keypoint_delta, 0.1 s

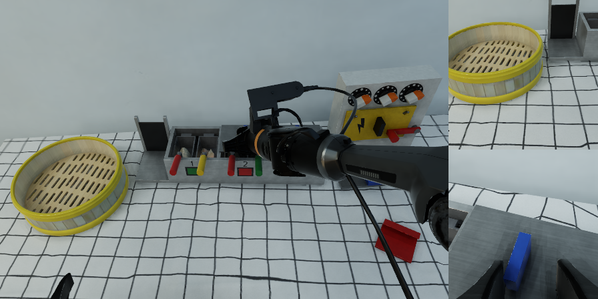R 33 462 508, -21 57 79, 97 1 25, 32. L -274 399 170, 1 27 96, 100 2 -2, 100. Camera 564, -4 70 71, 100 5 0

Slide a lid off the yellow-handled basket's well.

R500500500504500501496500499 L500500500500500500500500500
